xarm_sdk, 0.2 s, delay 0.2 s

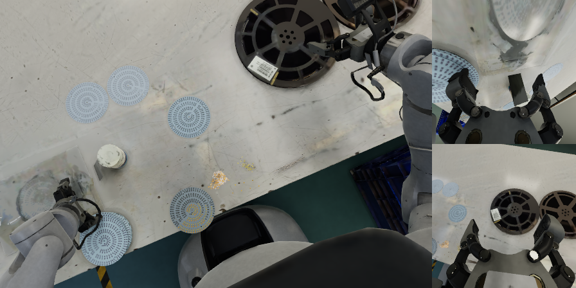R 459 -355 275, 80 20 -57, 25 -97 1, 121. L 358 351 44, 34 4 -94, 93 14 34, 121. Camera 233 4 859, 15 -6 -99, -39 -92 0
right.set_servo_cartesian([459.4, -354.9, 275.3, 179.0, -55.6, 15.1])
right.set_gripper_position(850)
left.set_servo_cartesian([358.0, 350.8, 43.7, 159.8, 0.6, 98.7])
left.set_gripper_position(850)

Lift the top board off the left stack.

left.set_servo_cartesian([334.5, 347.1, 43.9, 160.0, 0.5, 98.3])
